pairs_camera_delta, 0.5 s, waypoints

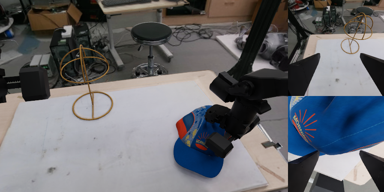R 253 152 596, 0 74 67, 77 -43 48, 86. L -286 -17 428, -13 -5 99, 99 -11 12, 86. Camera 578, 0 -74 -67

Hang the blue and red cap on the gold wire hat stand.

R: position x=-31 y=-6 z=+5 rotation rx=+0.1 ry=+4.5 rz=+4.5 | L: rotation rx=+0.1 ry=+0.0 rz=+0.0
